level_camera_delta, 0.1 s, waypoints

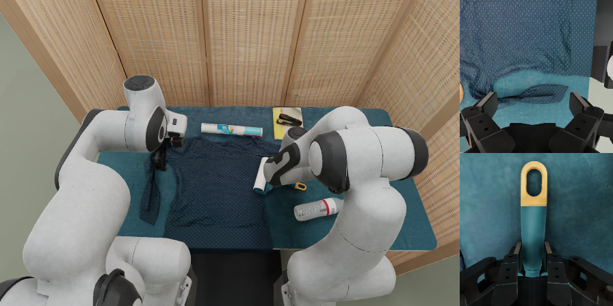R 224 1073 559, 0 100 -1, -28 -1 -96, 25. L -207 785 493, 0 100 1, -5 1 -100, 85. Camera 1100, 0 84 54, 100 0 0

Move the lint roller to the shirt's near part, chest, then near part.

R500500500500499501476
